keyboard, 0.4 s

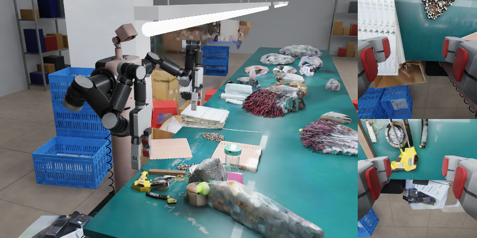R -171 694 1335, -2 100 1, -33 1 -94, 106. L 119 682 2113, -3 100 -3, -32 -4 -95, 106. Camera 859, 0 34 94, 100 0 0

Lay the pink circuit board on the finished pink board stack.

L> a7 f5 s4 k2 q3 j3
